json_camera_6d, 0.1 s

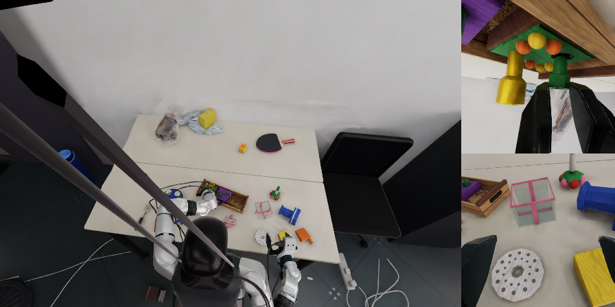R 202 355 908, -14 -55 82, 98 6 21, 83. L -129 180 1073, -26 -19 95, -92 35 -18, 17. Camera 1012, 3 -62 -79
{"right": {"position": [0.202, 0.355, 0.908], "rotation": [0.164, -0.833, -0.528, 0.976, 0.059, 0.209], "gripper": 0.083}, "left": {"position": [-0.129, 0.180, 1.073], "rotation": [0.294, 0.918, 0.266, -0.920, 0.348, -0.181], "gripper": 0.017}}

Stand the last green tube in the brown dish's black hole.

{"right": {"position": [0.202, 0.355, 0.908], "rotation": [0.163, -0.833, -0.528, 0.976, 0.059, 0.209], "gripper": 0.083}, "left": {"position": [-0.130, 0.186, 1.080], "rotation": [0.293, 0.918, 0.266, -0.920, 0.347, -0.183], "gripper": 0.010}}
